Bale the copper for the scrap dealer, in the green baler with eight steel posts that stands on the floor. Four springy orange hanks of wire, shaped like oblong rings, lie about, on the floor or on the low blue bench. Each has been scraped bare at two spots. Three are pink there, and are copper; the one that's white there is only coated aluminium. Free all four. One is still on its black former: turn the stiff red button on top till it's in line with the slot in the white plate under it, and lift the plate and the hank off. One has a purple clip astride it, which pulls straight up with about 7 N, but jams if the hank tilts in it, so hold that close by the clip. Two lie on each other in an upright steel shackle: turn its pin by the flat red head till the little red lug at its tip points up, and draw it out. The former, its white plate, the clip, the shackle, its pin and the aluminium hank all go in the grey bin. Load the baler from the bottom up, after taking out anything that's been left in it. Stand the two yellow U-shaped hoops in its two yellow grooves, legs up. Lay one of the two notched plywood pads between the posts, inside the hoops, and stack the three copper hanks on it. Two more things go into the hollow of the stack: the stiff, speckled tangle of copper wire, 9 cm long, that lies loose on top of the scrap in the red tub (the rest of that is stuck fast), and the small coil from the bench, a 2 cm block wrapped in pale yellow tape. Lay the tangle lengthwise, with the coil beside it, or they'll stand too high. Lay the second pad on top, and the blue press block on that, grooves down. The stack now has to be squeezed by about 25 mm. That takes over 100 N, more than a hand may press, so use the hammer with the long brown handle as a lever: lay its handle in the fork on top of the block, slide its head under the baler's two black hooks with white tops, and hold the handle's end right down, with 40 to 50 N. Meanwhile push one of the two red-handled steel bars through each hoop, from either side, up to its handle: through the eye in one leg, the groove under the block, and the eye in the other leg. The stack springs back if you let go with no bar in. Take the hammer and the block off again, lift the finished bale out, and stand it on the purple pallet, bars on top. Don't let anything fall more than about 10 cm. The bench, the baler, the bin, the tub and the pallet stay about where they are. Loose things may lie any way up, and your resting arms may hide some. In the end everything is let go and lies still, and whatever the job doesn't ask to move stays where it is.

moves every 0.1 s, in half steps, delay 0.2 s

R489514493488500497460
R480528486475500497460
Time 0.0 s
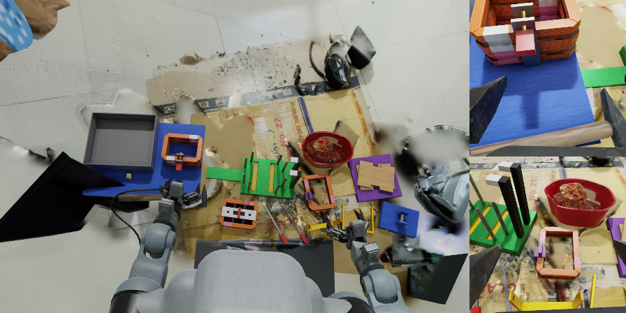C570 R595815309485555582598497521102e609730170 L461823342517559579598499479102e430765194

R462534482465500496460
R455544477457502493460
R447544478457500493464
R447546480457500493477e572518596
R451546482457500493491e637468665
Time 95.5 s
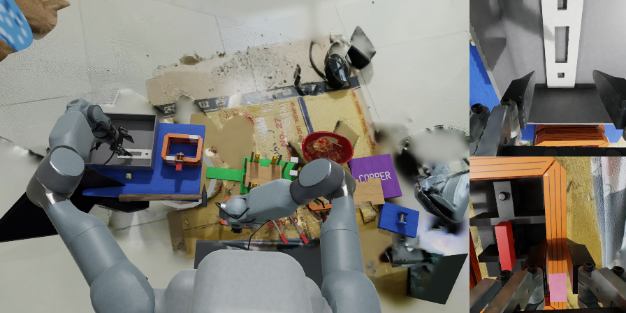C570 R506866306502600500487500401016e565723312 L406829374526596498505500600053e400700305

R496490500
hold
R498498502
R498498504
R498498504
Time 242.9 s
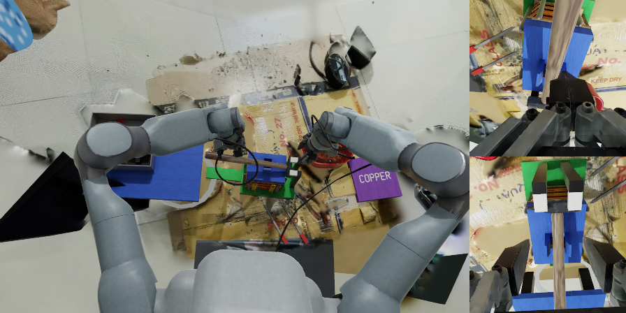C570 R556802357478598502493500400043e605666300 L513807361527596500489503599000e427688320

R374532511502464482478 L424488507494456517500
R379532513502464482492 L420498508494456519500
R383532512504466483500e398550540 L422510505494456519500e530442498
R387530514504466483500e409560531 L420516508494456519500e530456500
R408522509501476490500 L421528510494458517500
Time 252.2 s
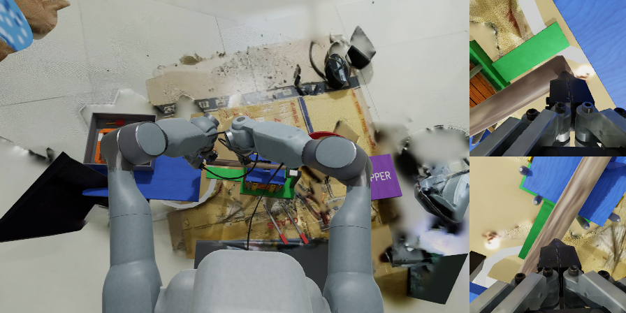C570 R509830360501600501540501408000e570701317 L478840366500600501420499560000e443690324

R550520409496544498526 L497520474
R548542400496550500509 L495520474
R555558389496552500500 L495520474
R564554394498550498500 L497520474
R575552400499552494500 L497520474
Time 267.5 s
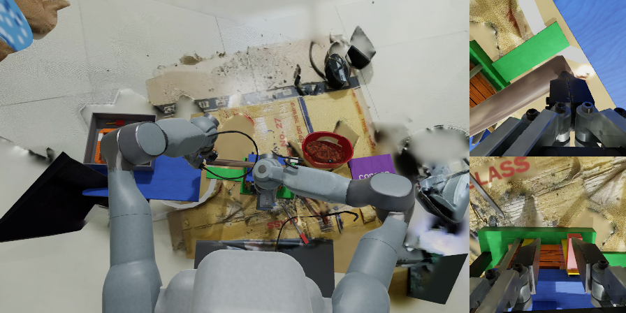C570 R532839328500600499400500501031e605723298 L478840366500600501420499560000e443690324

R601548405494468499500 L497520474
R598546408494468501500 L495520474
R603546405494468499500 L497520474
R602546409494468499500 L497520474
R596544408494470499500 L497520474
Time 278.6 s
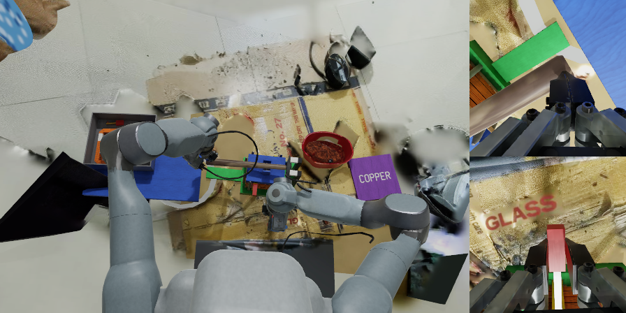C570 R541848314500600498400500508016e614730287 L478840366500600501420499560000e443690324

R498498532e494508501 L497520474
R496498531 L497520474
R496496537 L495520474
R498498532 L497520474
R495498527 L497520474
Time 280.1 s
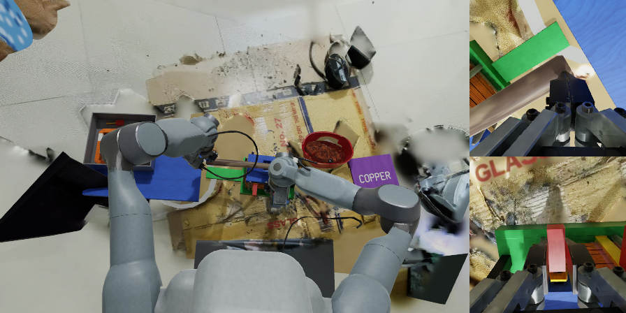C570 R543848334499600498400500509016e609730292 L478840366500600501420499560000e443690324

R494498503 L497520474
R494498503 L497520474
R494498503 L497520474
R496498502 L497520472
R496498500 L497520474
L497520474
L497520474
L497520474
L497520472
L497520474
R500498500500502500517 L497514474
R500498500500502500517 L495508476
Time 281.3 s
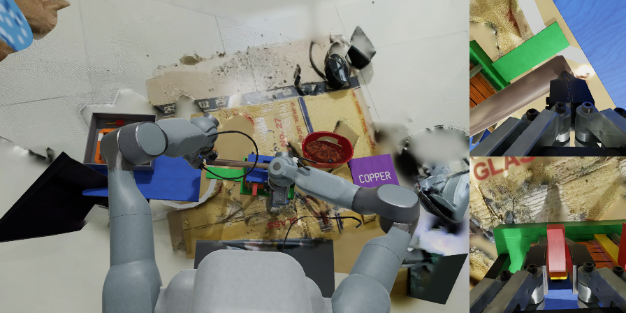C570 R542848334499600498400499509016e608730292 L478840366500600501420499560000e443690324

R500500500500500500514 L495504478
R502502496 L497502478
R501478488 L498502480
R500460482 L498502480
R498456484 L498500482
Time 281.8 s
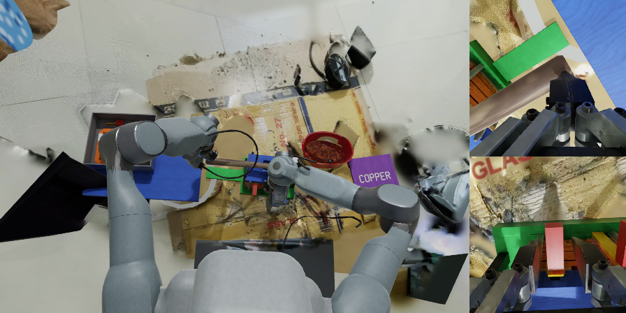C570 R542847334499600499400499509031e609729292 L477838366500600501420499560000e442689324

R499474488 L499500488
R498482486 L497496494
R502484482 L498494498
R500484482 L498494500
R500488484 L498496500
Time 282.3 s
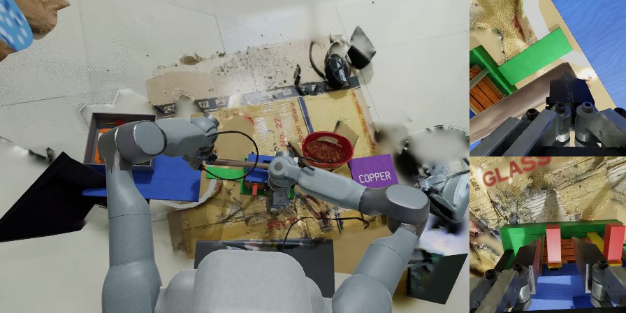C570 R541839331499600499400499509031e612726291 L477838363500600499420500560000e442688323

R500490486 L498496500
R503490488 L498496500
R503494492
R502500496 L500494500
R503502496 L500488500
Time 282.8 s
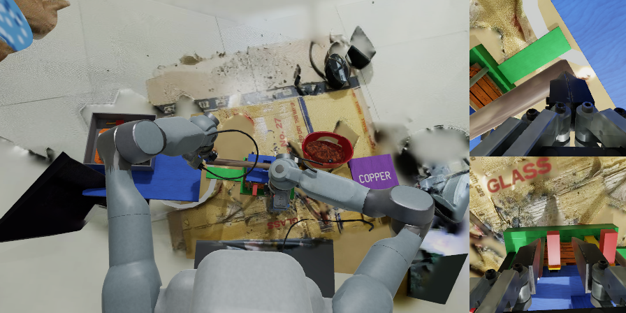C570 R541835328499600499400499509031e614725291 L477836364500600499420500560000e442687323

R503502496 L500490500
R503502496
R504504498
R504504498
R504504498
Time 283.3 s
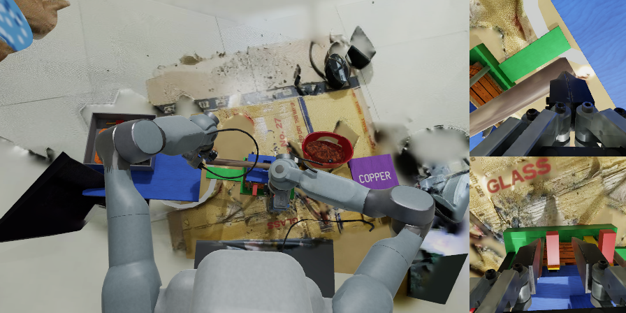C570 R541835328499600499400499509031e615724290 L477835364500600499420500560000e442685323

R504502498
R504502498
R502502496
R502502496
R502502498
R502502498
R502502498
R502502496
R532502494 L510480499500506500540
R560502495 L520458500502512498540
R568502496 L548460500503530496536
R554500494 L568476494502546496517
R528500495 L577486487501550494506
R510502497 L576486493501548494500
L572484493502548496500
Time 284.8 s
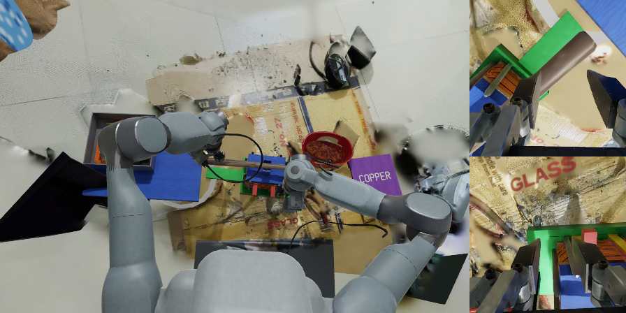C570 R553835328499600499400499509031e621721285 L485828363501600500434501575043e445681323

L574484497503548496500e530500500
L570484498503548496500e522506501
L576486493501548494500
L575488491501548494500
L568486498503546496500e524510501
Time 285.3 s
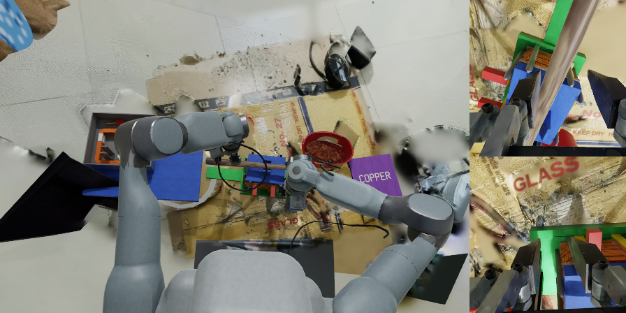C570 R554835327499600499400499510031e622721284 L506824361507600500479501598044e454679323

L547490502504532498500e500518502
L540494497500520496500
L518498496500510498500
L506500501e496506500
Le492506501
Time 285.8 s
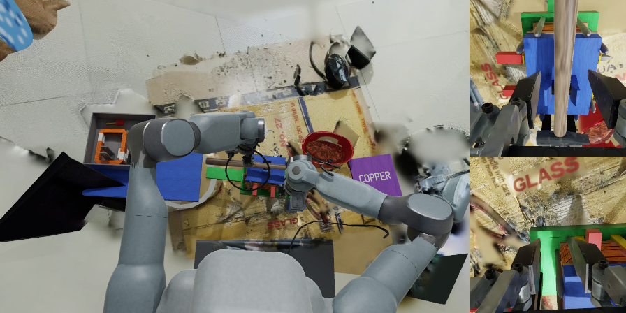C570 R554836327499600498400499509031e622721284 L520822360510600499510500600044e460681324

hold
hold
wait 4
L502526502500502500500
L504552502498506500500
L504564498e495570505
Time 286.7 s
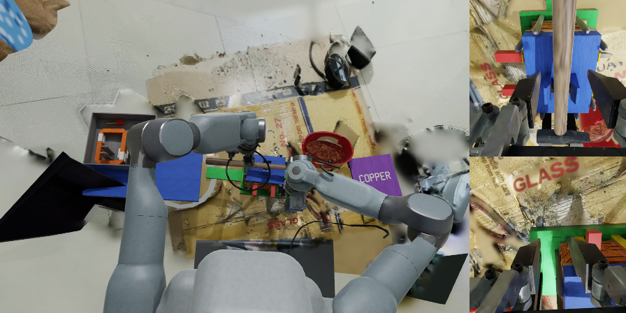C570 R554836327499600498400499509031e622721284 L520822360510599499510500599044e459682324

L502558502e484572502
L508538499
L506520499
L504512503
L504512502e482528500
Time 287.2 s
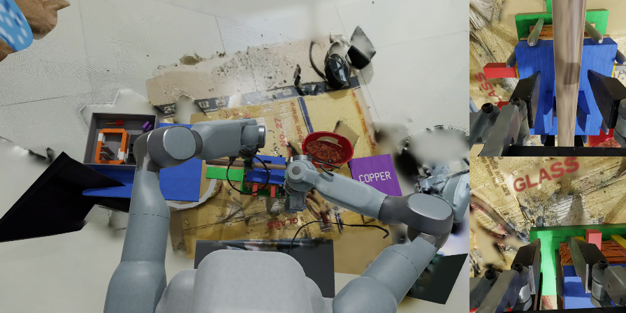C570 R554836327499600498400499509031e622721284 L521835359510600498513501599044e459695324

L502508500502500500460e482524500
L504502498500498498460
L504498500500500498468
L502498500500500498477
L502498500500500500477
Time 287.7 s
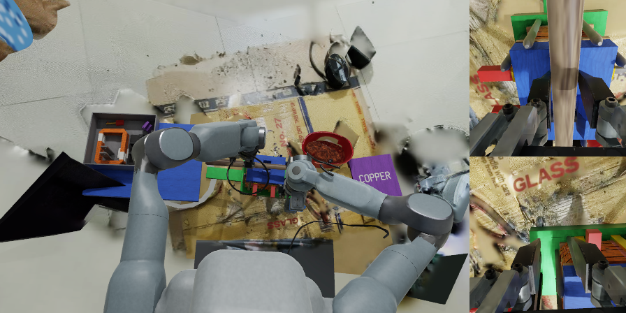C570 R554836327499600498400499509031e622721284 L521837360510600499513500599024e457700324

L502498500500500500477
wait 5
L496498500500500502490
L488496501501500506490
L474498505
L466500506e468506500
L472470505e458488501
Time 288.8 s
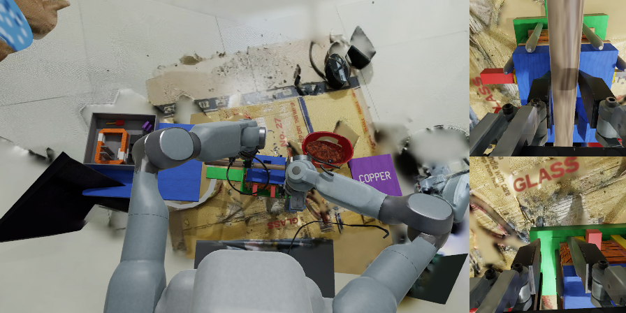C570 R554836327499600498400499509031e622721284 L520837360508600499513500599024e457699324

L494438499
L512432501
L504446503
L498474500
L500490502
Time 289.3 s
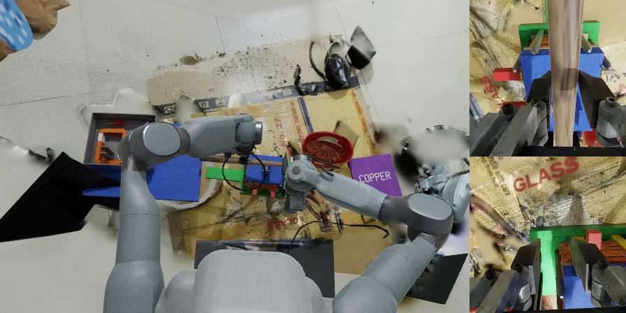C570 R554836327499600498400499509031e622721284 L516828360507600499513500599024e451693324

hold
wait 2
R530500498 L495472489
R560500497 L489446477
R600500496 L476454436
R612500493 L463478396500500502490
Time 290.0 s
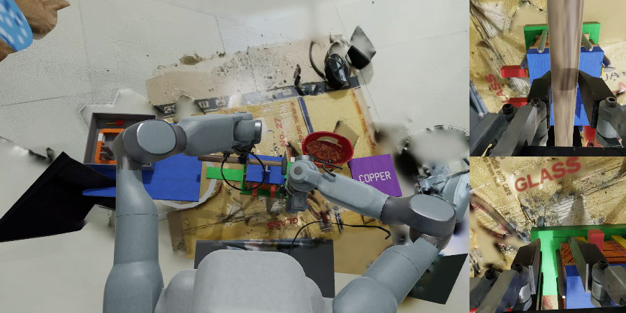C570 R557836327499600499400499509031e624720282 L514821359507600499512500599024e448689324

R594500493 L467514359497498504490
R566500496 L485530359497498506490e492500499
R530500500 L489540360497498506490e512506503
R514500500 L482540369499498510490
L476574402499498506490
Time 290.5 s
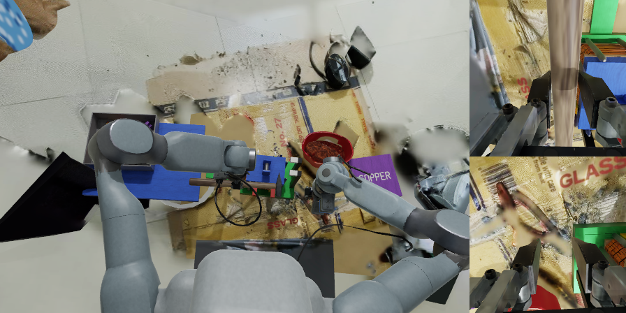C570 R578835326499600498400499509031e633714272 L508821333504600500508500600024e438686323

L479606428e541558507
L471626457e549566506
Re497486510 L471626475500500504490
Re497482512 L470626481
L475624479
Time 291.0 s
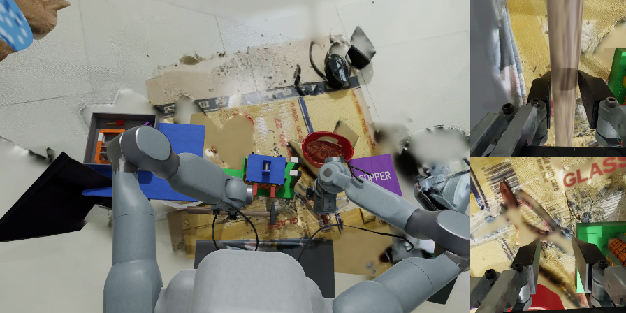C570 R578836326499600498400499509031e633714272 L503844314501600500507500600024e445698324

L480596484
L485568490
L496532500
L498512500
hold
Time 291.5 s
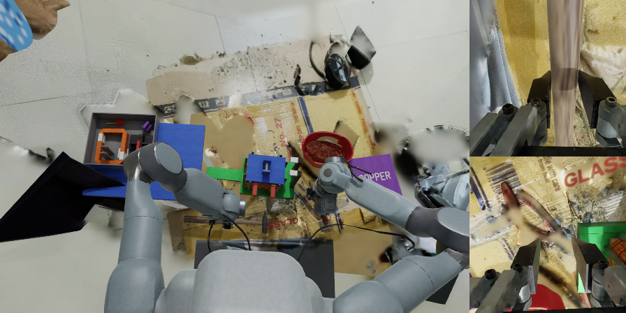C570 R579835326499600498400499509031e633712273 L499867310500600500506500600024e449715321

hold
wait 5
L504522500
L510544501
L508544497
L502532502
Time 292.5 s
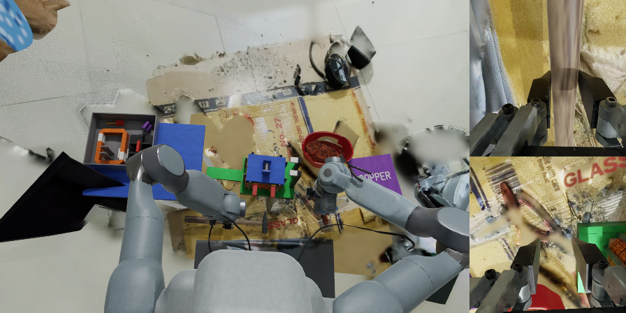C570 R579835326499600498400499509031e633712273 L499871310500600500507500600024e450719320

L500522504e487528490
L498518502e482526488
L500510498
hold
hold
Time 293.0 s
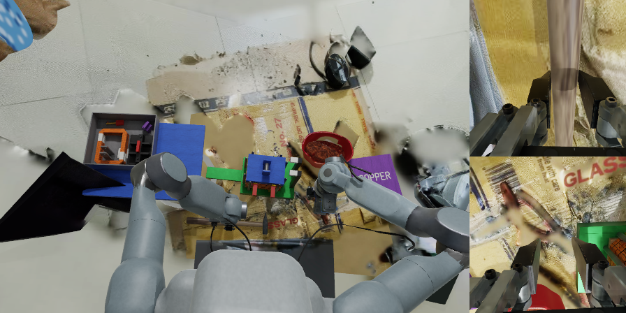C570 R579835326499600498400499509031e633712273 L500878310500600500507500600024e451726318

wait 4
L498500500500502500515
L500500500500502500515
L498500500500500500512
hold
L498470500
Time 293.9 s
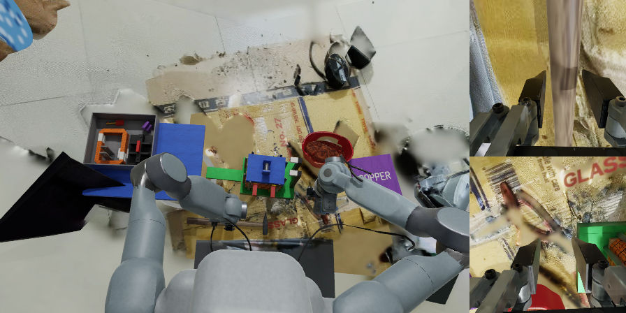C570 R579835326499600498400499509031e633712273 L500878310500600500507500600035e450726318

L500440500e469462512
L512412517499500494535e462438519
L521398526499498490535
L530396549498496486525
L537402554496496482508
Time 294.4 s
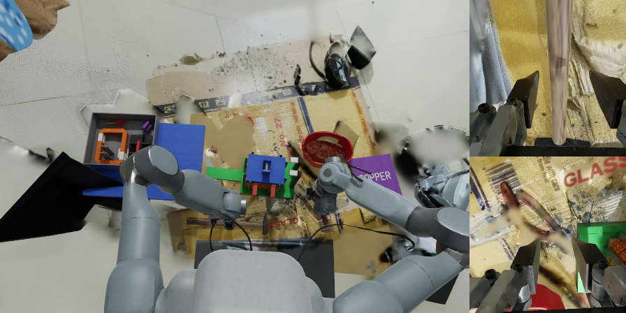C570 R579835326499600498400499509031e633712273 L500868311501600499506501600047e445719320

L538408568498496482500
L539410572500496480500
L542416578499498478500
L540420582499500478500e482448498
L543430593503502475500
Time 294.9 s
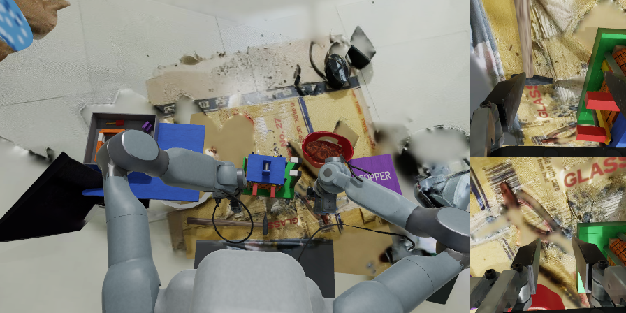C570 R579835326499600498400499509031e633712273 L511841327519598496503504600071e436699322

L544438601503502473500
L540458602503506473500
L541472606505508475500
L528490581504506481500
L519500558505506487500e506536499
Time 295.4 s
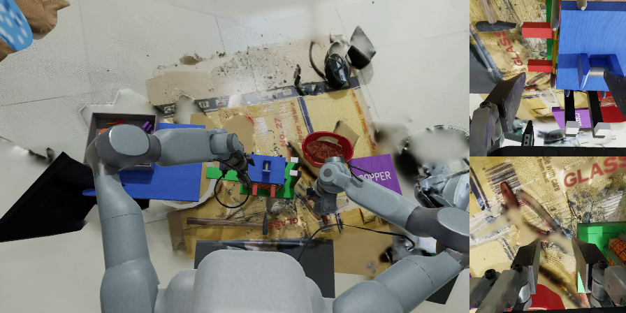C570 R579835326499600498400499509031e633712273 L524825349542591494508502600071e433693322

L506506530502504496500e500526498
L503502510
hold
hold
hold
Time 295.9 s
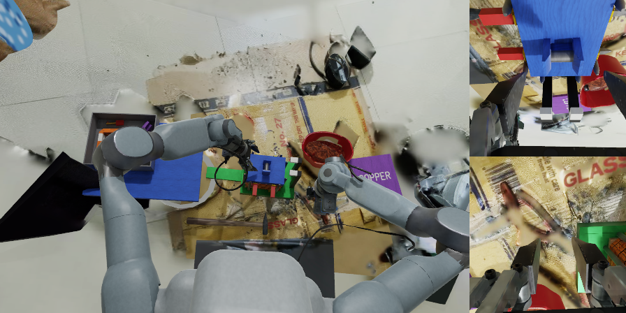C570 R579835326499600498400499509031e633712273 L527824359548587494512500599071e435699322

L510520499
L520540498
L528552497
L528556501
L524548501e519554494
L518542502e511550491
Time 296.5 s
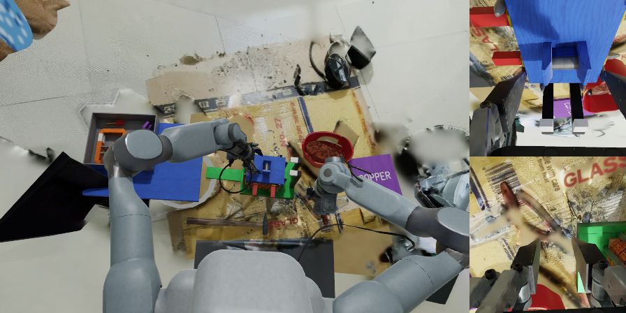C570 R579835326499600498400499509031e633712273 L532832358548587494512500599071e440705322

L514526502
L510518501
L506512501
L506512499
L504508502500500498460e495516495
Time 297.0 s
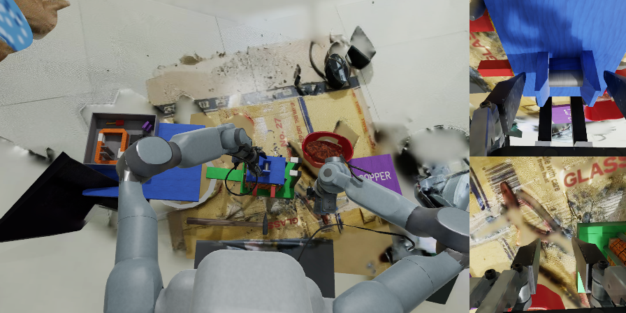C570 R579835326499600498400499509031e633712273 L536840358548587494512500599071e444713321

L500502502502500498460e491512495
L496500502500498500460
L498502500500498500460
L498502500500500500460
L498502500500500500460
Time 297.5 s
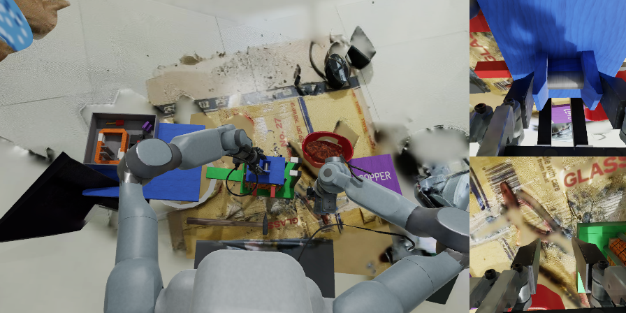C570 R579835326499600498400499509031e633712273 L537841358549587494512500599050e444716321

L498488500
L498474500
L500452502
L500440502
L502444502e472474501
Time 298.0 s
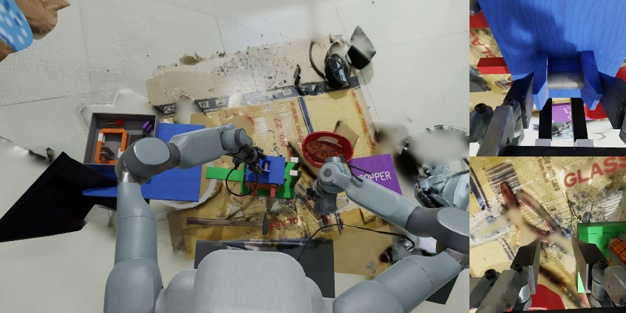C570 R579835326499600498400499509031e633712273 L536839358549587494512500599050e443714321

L502452500e474484499
L506472499
L506486499
L502496500
L502496500
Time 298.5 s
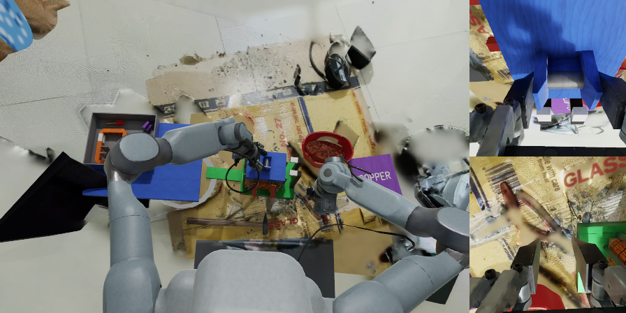C570 R579835326499600498400499509031e633712273 L536828358549587494512500599050e437708321

L502496502
L502496502
L500496504
L502496504
L502496504
L500496504
L500496504
L502496504
L502496504
R516482500 L496464498
R532464498 L491434493
R550444500 L482396484
R552432500 L474380469
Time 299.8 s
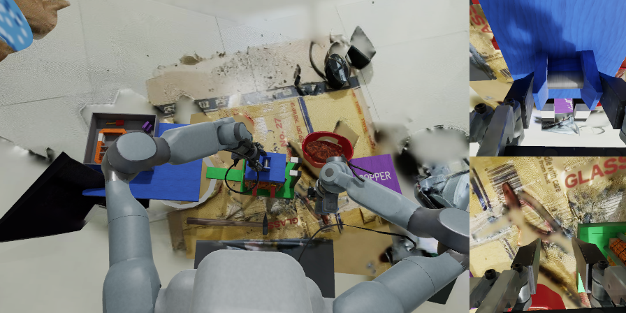C570 R581833325499600498400499509031e634710272 L535824357548587494512500599050e435705321

R543442503 L477380444
R529460503 L487388425
R512480501 L513428392500502498490
R506492501e501480506 L533464375
Re497480510 L545498356498502498490
